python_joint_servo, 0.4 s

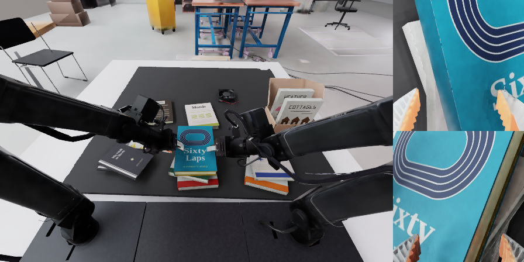R joints 32 78 22 11 -23 23, 248 -77 77, 40 65 -64, 37 -76 -54, 52. L joints -30 82 35 -6 19 -31, 252 65 76, 29 -56 -77, -21 -83 52, 51. Camera -132 -9 539, 72 0 -70, 0 -100 0
right.servo_j([0.565, 1.358, 0.380, 0.195, -0.400, 0.406])
right.gripper.move(0.052)
left.servo_j([-0.527, 1.437, 0.610, -0.112, 0.330, -0.535])
left.gripper.move(0.051)

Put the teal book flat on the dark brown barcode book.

right.servo_j([0.603, 1.395, 0.404, 0.232, -0.347, 0.443])
left.servo_j([-0.551, 1.477, 0.647, -0.080, 0.300, -0.567])
left.gripper.move(0.050)
